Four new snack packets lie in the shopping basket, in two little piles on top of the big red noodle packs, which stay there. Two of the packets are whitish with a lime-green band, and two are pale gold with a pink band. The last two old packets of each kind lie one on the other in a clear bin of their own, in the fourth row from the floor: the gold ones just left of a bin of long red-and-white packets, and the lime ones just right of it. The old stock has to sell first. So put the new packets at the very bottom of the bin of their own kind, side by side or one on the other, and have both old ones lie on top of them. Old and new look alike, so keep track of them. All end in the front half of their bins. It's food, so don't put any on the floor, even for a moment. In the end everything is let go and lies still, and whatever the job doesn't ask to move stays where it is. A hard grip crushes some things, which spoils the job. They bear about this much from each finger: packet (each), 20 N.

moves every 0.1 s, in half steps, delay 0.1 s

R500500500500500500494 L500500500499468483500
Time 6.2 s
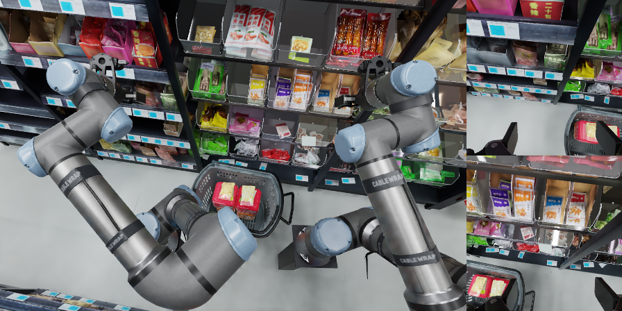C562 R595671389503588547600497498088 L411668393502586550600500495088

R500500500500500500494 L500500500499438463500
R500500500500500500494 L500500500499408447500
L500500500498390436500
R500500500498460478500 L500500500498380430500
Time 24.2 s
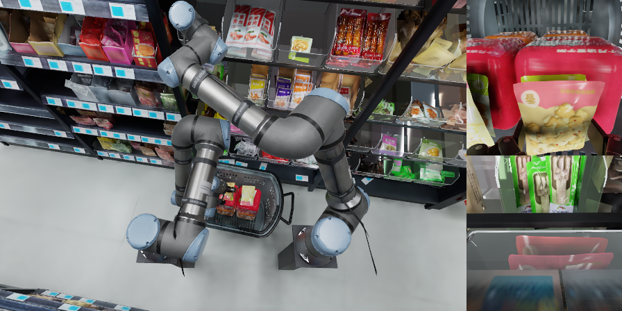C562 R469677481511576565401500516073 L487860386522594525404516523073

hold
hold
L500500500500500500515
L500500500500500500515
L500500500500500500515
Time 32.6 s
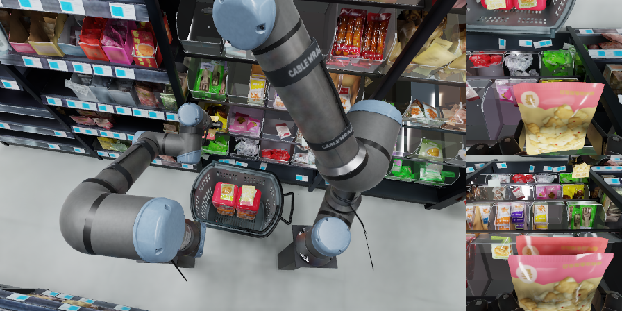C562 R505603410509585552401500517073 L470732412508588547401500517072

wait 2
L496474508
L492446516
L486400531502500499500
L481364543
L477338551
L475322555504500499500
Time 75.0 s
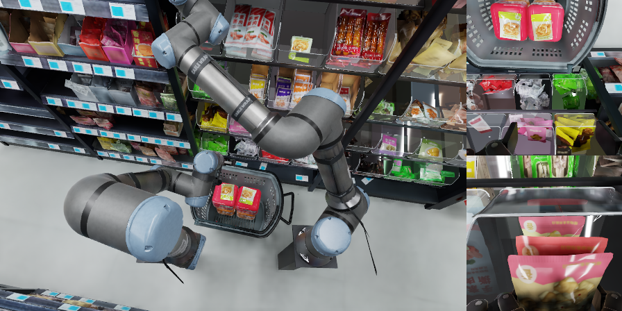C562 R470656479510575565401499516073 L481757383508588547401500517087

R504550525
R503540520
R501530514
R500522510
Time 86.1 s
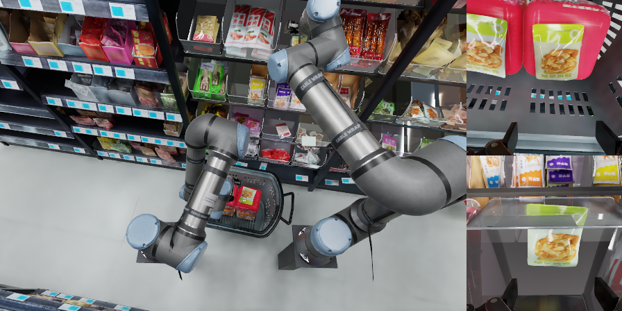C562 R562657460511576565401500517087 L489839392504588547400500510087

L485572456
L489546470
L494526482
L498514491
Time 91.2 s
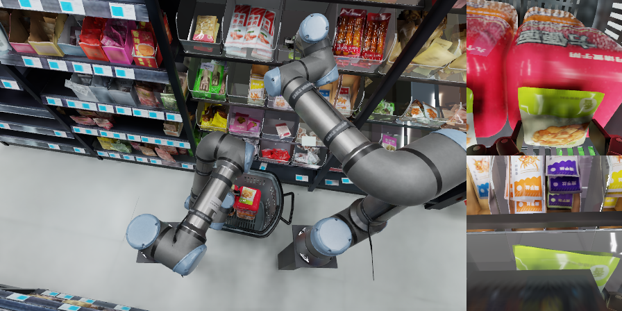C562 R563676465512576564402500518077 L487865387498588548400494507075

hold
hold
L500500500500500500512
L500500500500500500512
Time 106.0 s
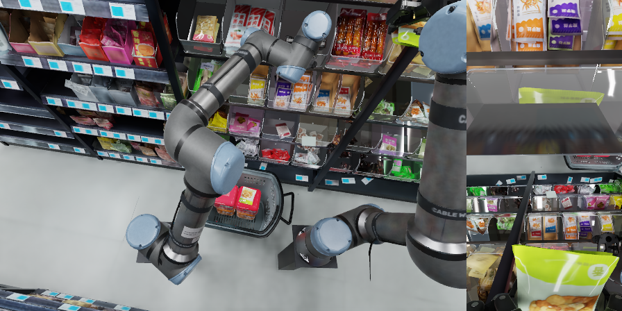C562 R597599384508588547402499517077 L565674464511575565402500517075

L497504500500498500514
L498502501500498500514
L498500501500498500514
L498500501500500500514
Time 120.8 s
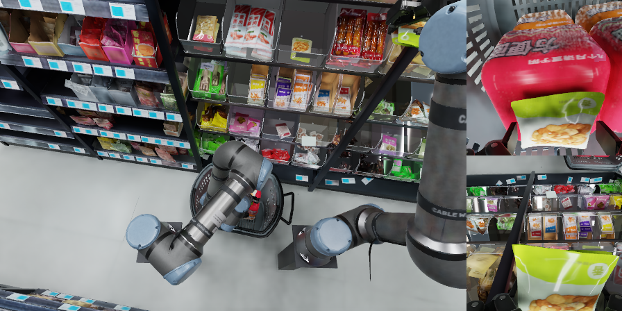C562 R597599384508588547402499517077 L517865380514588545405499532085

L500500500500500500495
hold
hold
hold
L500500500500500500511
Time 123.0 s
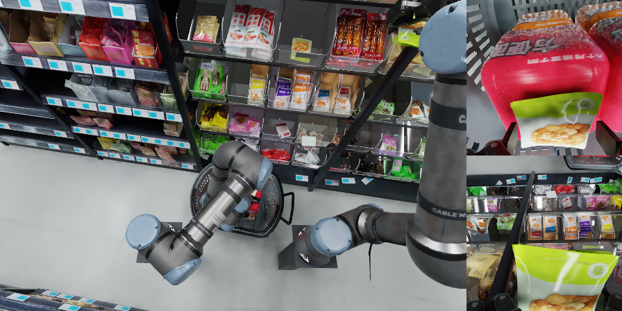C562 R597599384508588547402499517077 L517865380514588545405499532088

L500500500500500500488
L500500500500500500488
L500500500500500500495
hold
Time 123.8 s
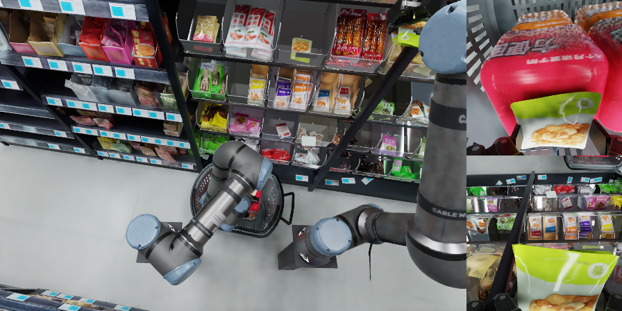C562 R597599384508588547402499517077 L517865380514588545405499532076

L500500500500500500512
L500500500500500500512
L500500500500500500493
L500500500500500500488
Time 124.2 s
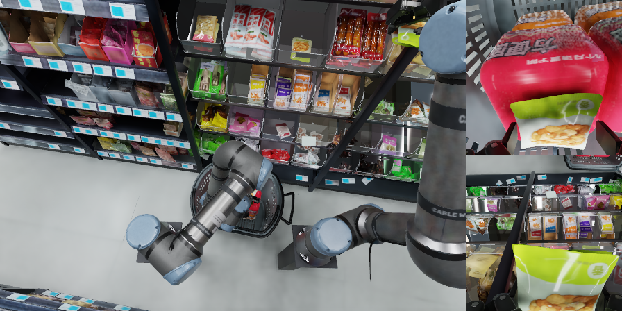C562 R597599384508588547402499517077 L517865380514588545405499532088

L500500500500500500488
L500500500500500500488
L500500500500500500494
hold
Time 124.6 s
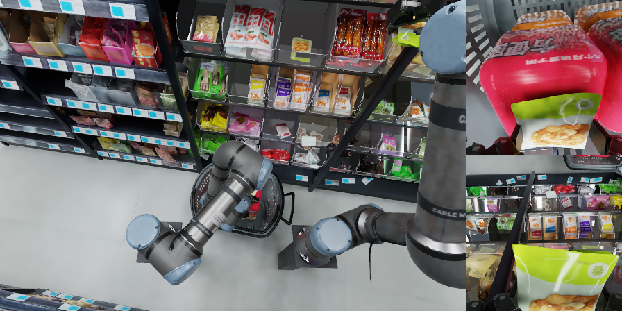C562 R597599384508588547402499517077 L517865380514588545405499532076

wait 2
L500480500
L500460500
L500438500
L500422500
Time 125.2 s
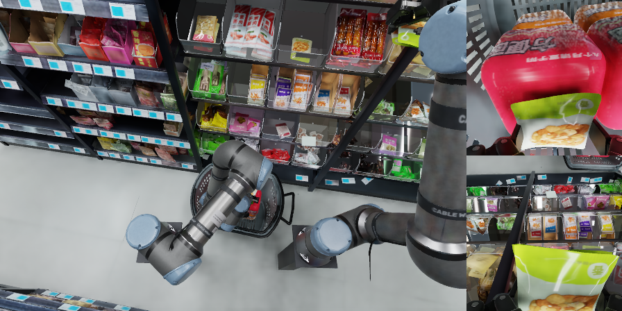C562 R597599384508588547402499517077 L517863380514588545405499532076

L500394500
L500370500
L500346500
L501330502
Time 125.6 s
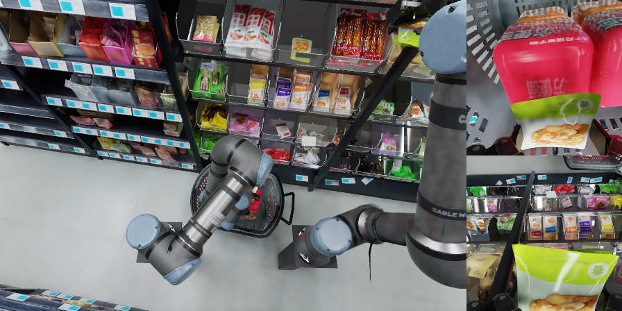C562 R597599384508588547402499517077 L517851380514588545405499532076

L507322505
L509318508500498500500
L508362507
L505404503
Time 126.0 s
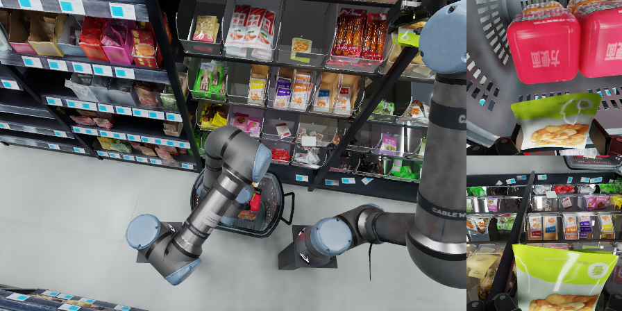C562 R597599384508588547402499517077 L518830381514588545405499532076

L503446500
L502472499
L502488499
L500494500
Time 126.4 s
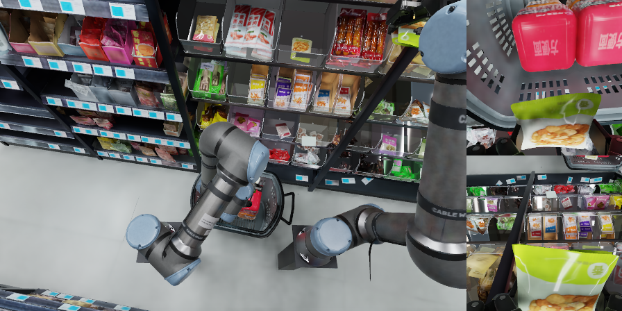C562 R597599384508588547402499517077 L519822381514588545405499531076

hold
hold
hold
hold
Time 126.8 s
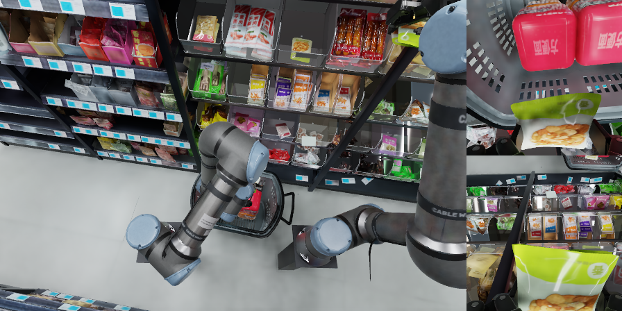C562 R597599384508588547402499517077 L519821381514588546405499531076

hold
L507474505
L514446512500498500500
L526402520500496500500
L534368527502494499500
L540342532502492499500
L543328535502492499500
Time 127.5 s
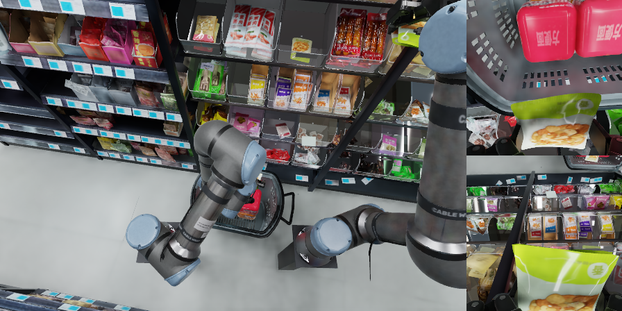C562 R597599384508588547402499517077 L521811383513588546404499530076

L533364525500494500500
L535360528500494500500
L536354530499494498500
L542340533499492498500
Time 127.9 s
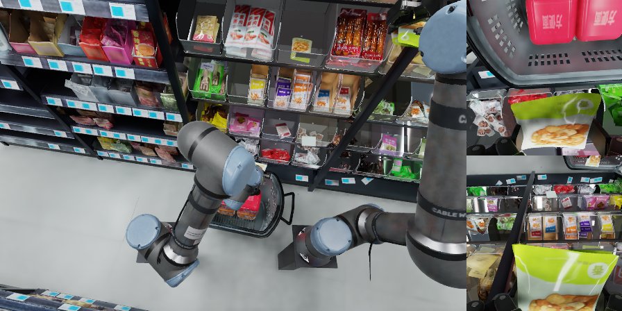C562 R597599384508588547402499517077 L526793387512588546404499527076

L544326536499492498500
L534362527500494500500
L535358528500494500500
L535354528502494499500
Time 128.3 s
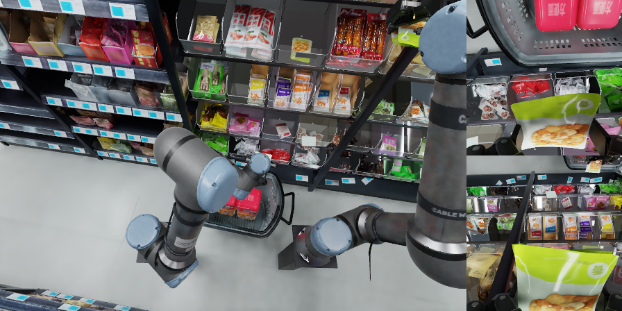C562 R597599384508588547402499517077 L530775391511588546403499524076

L539338533502492499500
L544326536502492499500
L534362530500494500500
L534358530500494500500
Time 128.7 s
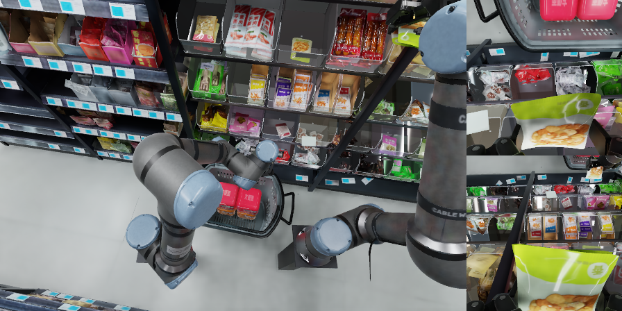C562 R597599384508588547402499517077 L535757395510588547402499521076

L535352531500494500500
L539338536502494499500
L541324539502494499500
L532362531
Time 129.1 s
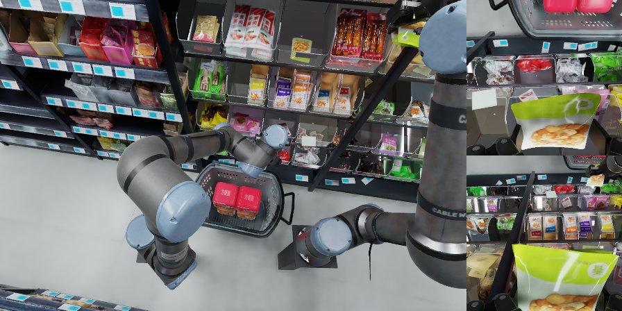C562 R597599384508588547402499517077 L539740399508588547402499519076

L533358532
L534354534
L537338537
L539326543
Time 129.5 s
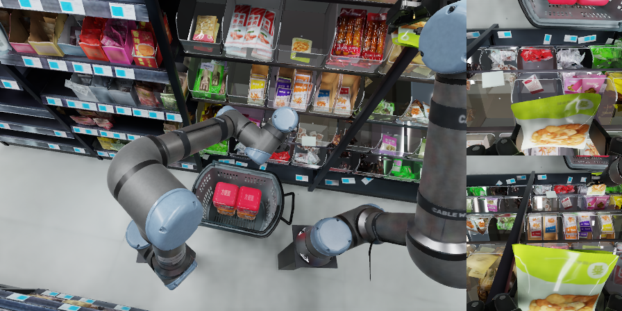C562 R597599384508588547402499517077 L543724402508588547402499517076

L530362532
L530358535502500499500
L531354536
L533338542503500498500
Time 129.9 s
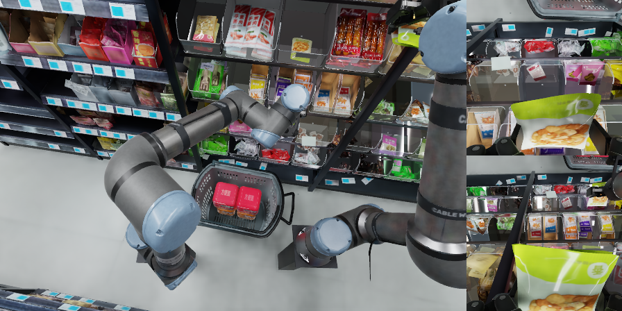C562 R597599384508588547402499517077 L548704407508588548402500517076

L536326546
L527366537
L528366545503498500500
L528364552
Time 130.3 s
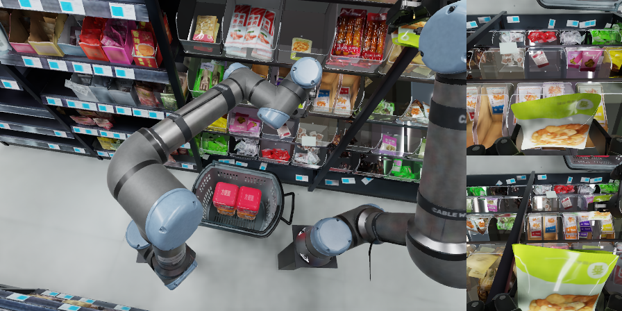C562 R597599384508588547402499517077 L551687412509587549402500517076

L531358575503498500500
L532354595504500499500
L529360617
L522398595
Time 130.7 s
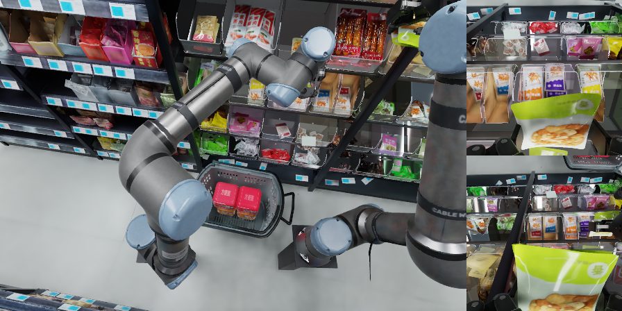C562 R597599384508588547402499517077 L556668420508586550401500517076

L519404605504500499500
L517418599
L517422602
L511442578
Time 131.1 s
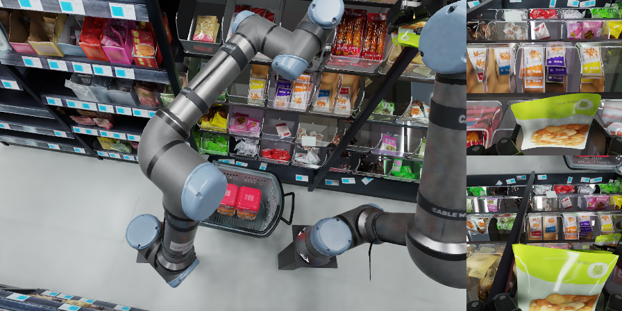C562 R597599384508588547402499517077 L558656433509585551401500517076

L507462553
L504480530
L502492516
L502498509
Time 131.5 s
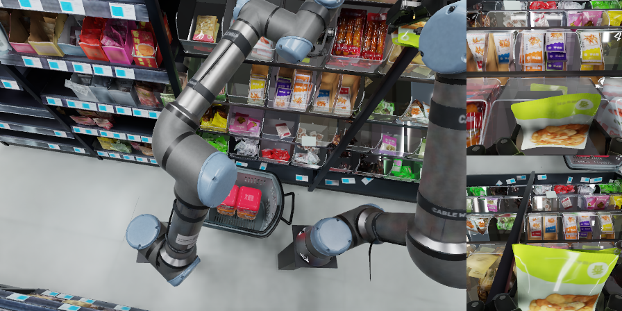C562 R597599384508588547402499517077 L559650440509585552401500517076

L501500504
hold
hold
hold
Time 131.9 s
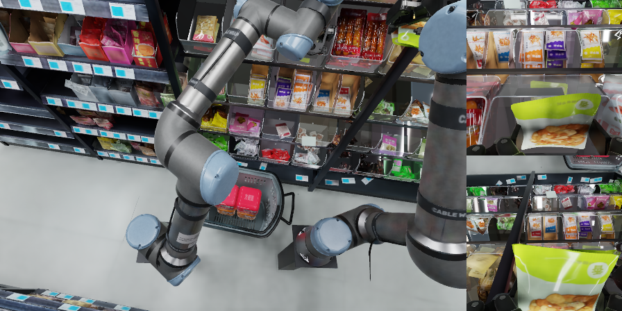C562 R597599384508588547402499517077 L560650441509585552401500517076

hold
hold
hold
hold
L499496498
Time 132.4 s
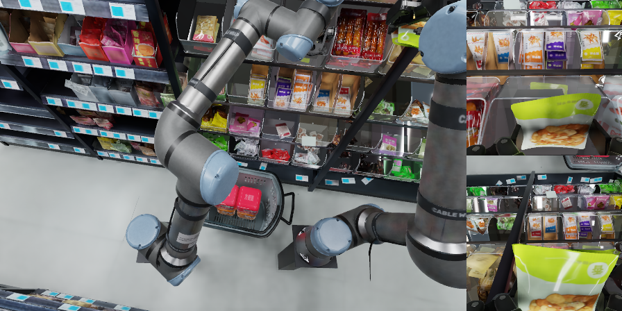C562 R597599384508588547402499517077 L560650441509585552401500517076

hold
hold
hold
hold
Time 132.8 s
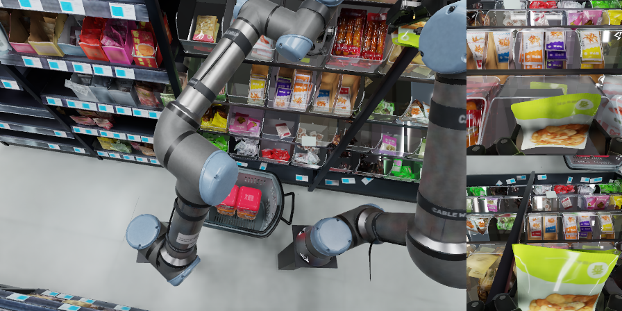C562 R597599384508588547402499517077 L559650441509585552401500517076

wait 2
L504502512503500500500
L506502523504500499500
L509502537507500499500
L510506545509500498500
L510506551509500498500
L510506551509500498500
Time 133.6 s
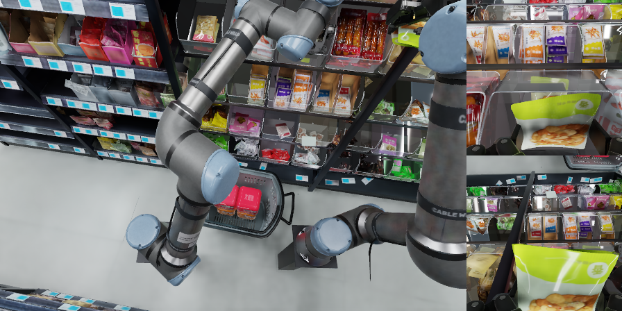C562 R597599384508588547402499517077 L560650444509584554401500517076

L510508551509500498500
L510508548507500499500
L509512547507500499500
L509516547510500500500
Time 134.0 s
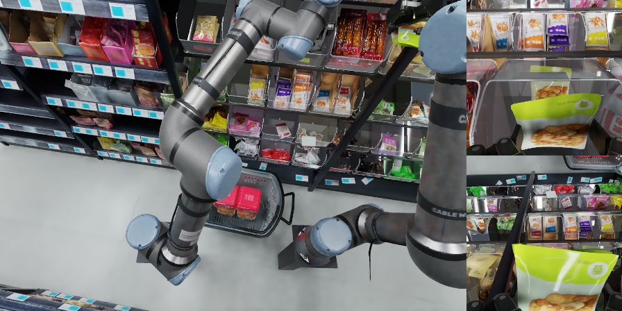C562 R597599384508588547402499517077 L562650450510582557401500517076

L507520548510500500500
L507524548510500500500
L507528548510500500500
L507530548509500498500
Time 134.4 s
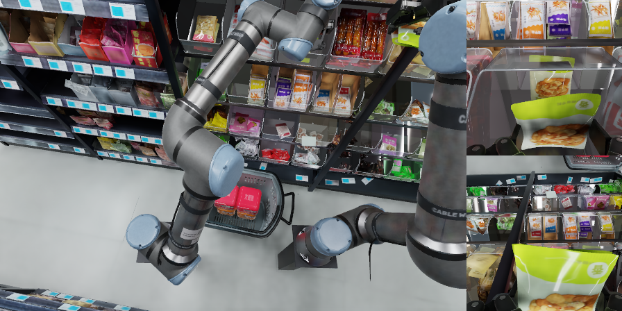C562 R597599384508588547402499517077 L563651455511579560402500517076

L507530548509500498500
L507530548509498498500
L504526538507498499500
L503532526
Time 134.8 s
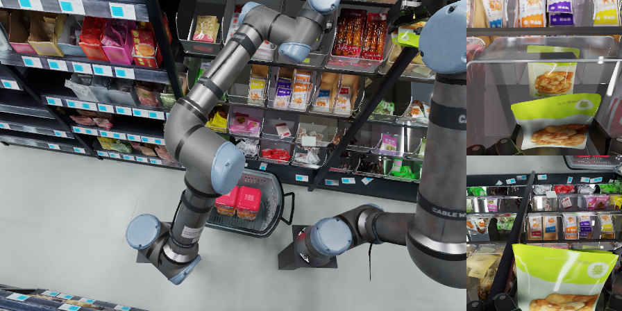C562 R597599384508588547402499517077 L564654460511576563402500517076

L501538517
L500546510
L499552506
L498552501
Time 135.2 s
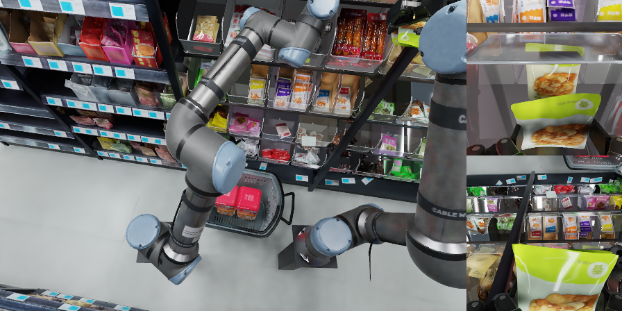C562 R597599384508588547402499517077 L564658463511575565401500517076

L497548500
L497550500
L497550500
L497540500
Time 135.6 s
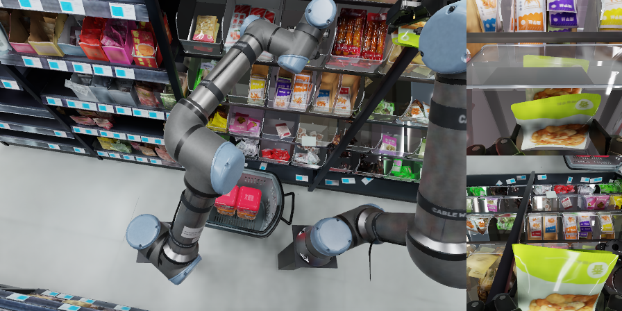C562 R597599384508588547402499517077 L564664463511575565401500517076

L497528500
L497516500
L498510501
L498506501
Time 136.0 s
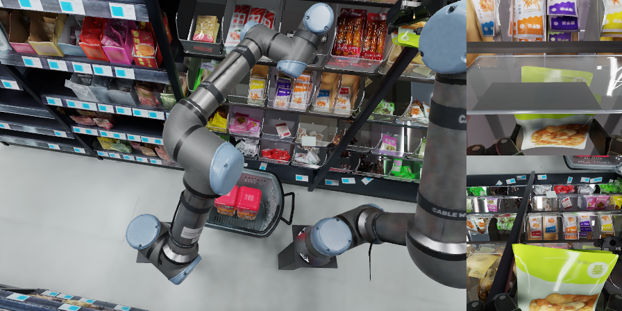C562 R597599384508588547402499517077 L564668462511575565401500517076

L498502501500500500512
L498500501500500500512
L498500501500500500512
L500500500500500500512
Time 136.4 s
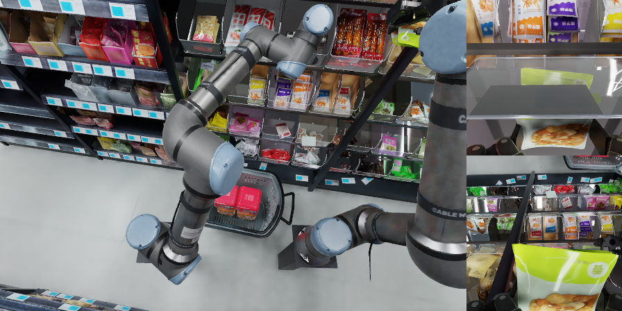C562 R597599384508588547402499517077 L564669463511575565401500517076

L499474496500500500505
L500450490
L498424478
L495406468
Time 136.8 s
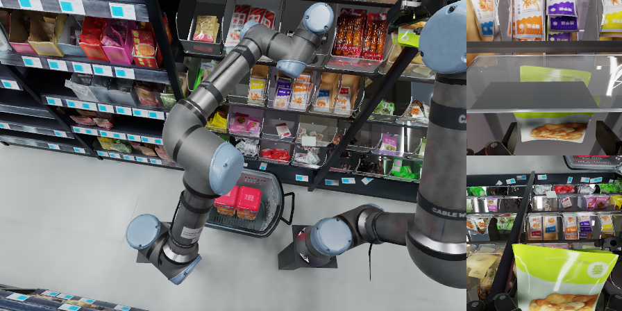C562 R597599384508588547402499517077 L564667462511575565401500517088

L492396435
L488390407
L481388380
L478388359
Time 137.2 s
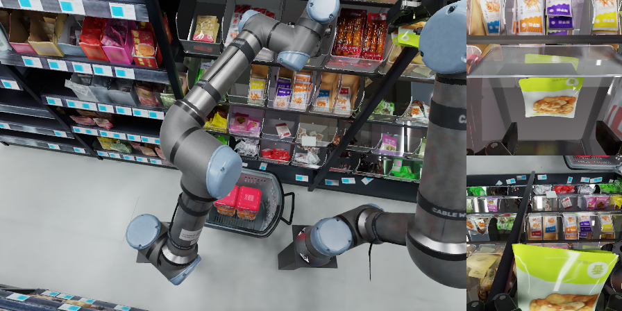C562 R597599384508588547402499517077 L563655456511575565401500517088

L482416387
L479420379
L478418375
L453408379
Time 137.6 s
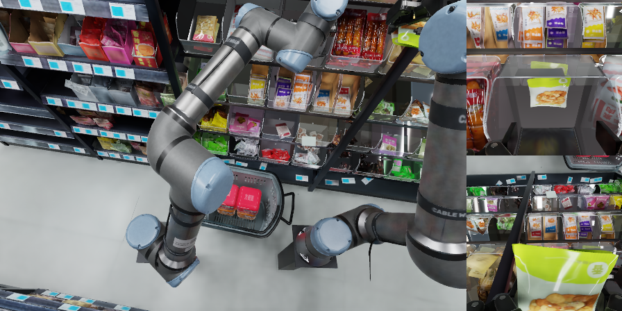C562 R597599384508588547402499517077 L560643441511575565401500517088

L428398383
L397394408503500500500
L373394430
L355394446504500499500
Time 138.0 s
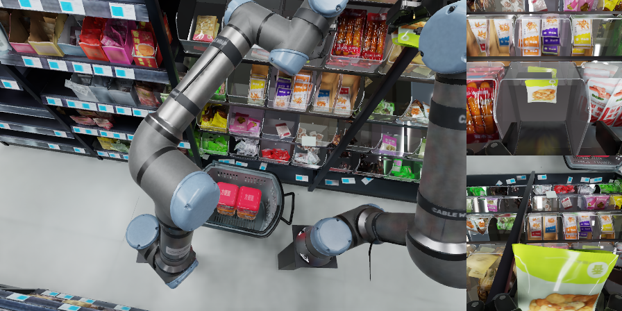C562 R597599384508588547402499517077 L552631428511575565401500517088

L386422465
L381422469
L378420471503502500500
L364412470
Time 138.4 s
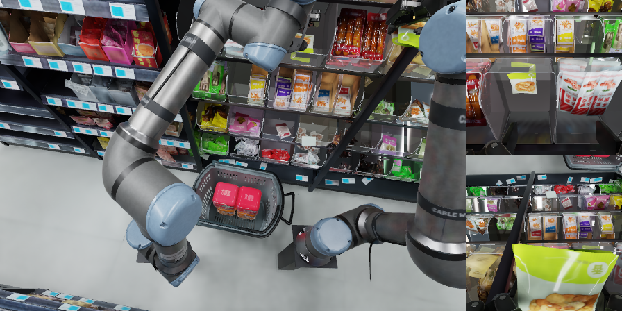C562 R597599384508588547402499517077 L537620423511574567401500516088

L353404469504502499500
L344400468
L381424475
L381422475503500500500
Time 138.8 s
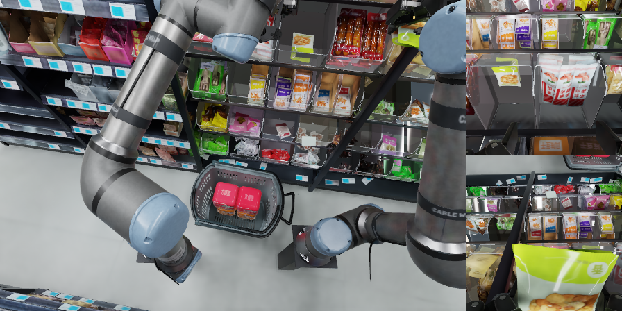C562 R597599384508588547402499517077 L522610420512573567401500517088

L378420474
L381420475503500500500
L382420473
L413442480
